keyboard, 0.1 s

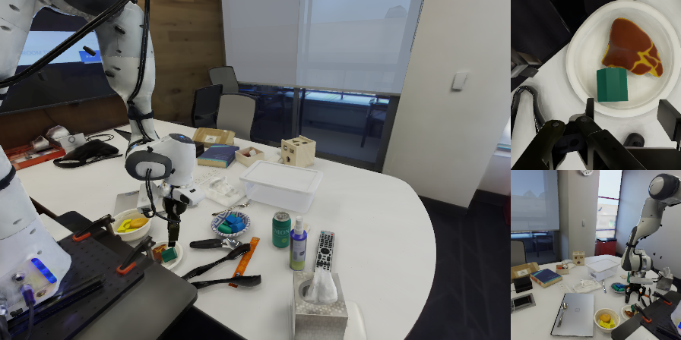R -288 563 617, -24 97 -9, -31 1 95, 64. Camera 649, -1 46 89, 100 2 0

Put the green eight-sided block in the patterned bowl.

> f1 s1 x1
